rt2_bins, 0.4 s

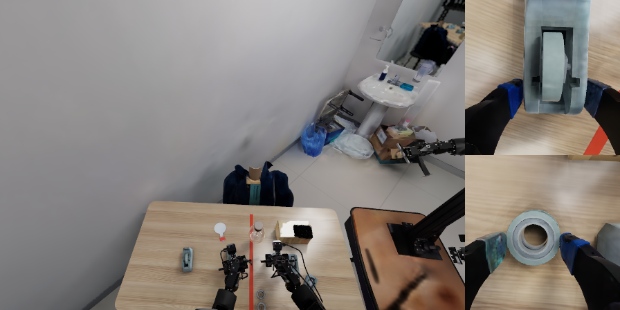R 366 -127 27, 50 4 -86, 8 -100 0, 47. L 312 88 34, 29 10 -95, 33 -95 1, 52. Camera -69 66 1278, 68 4 -73, 6 -100 -1

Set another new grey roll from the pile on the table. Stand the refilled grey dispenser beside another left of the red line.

0 128 130 143 128 125 129 245 126 142 138 128 128 128 227
